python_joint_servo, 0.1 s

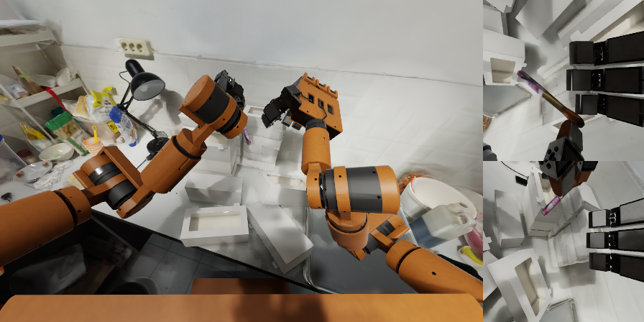R joints 149 -101 -126 -112 -43 90 50, 547 -103 435, 20 53 -82, -51 77 38, 56, tips -132 -50 134, -157 -113 131, -133 -141 129, -111 -168 117. L joints -153 -111 -47 78 41 -100 90, 656 13 408, 9 -77 -63, 31 62 -72, 12, tips -135 67 121, -119 92 118, -83 105 113, -60 128 102. Torso joints 631. Base. Head 0 45. Camera 89 2 708, 72 -1 -70, 0 -100 0
right.servo_j([2.609, -1.765, -2.200, -1.948, -0.756, 1.569, 0.880])
right.gripper.move(0.056)
right.move_thumb(-0.132, -0.050, 0.134)
right.move_index(-0.157, -0.113, 0.131)
right.move_middle(-0.133, -0.141, 0.129)
right.move_ring(-0.111, -0.168, 0.117)
left.servo_j([-2.673, -1.930, -0.815, 1.358, 0.716, -1.746, 1.566])
left.gripper.move(0.012)
left.move_thumb(-0.135, 0.067, 0.121)
left.move_index(-0.119, 0.092, 0.118)
left.move_middle(-0.083, 0.105, 0.113)
left.move_ring(-0.060, 0.128, 0.102)
torso.move(0.631)
base.move(0.000, 0.000, 0.000)
head.move(0.000, 0.785)

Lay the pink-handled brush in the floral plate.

right.servo_j([2.608, -1.760, -2.196, -1.955, -0.752, 1.569, 0.876])
right.gripper.move(0.055)
right.move_thumb(-0.133, -0.050, 0.134)
left.gripper.move(0.010)
left.move_thumb(-0.135, 0.067, 0.122)
left.move_index(-0.119, 0.091, 0.118)
left.move_middle(-0.083, 0.104, 0.113)
head.move(0.000, 0.784)
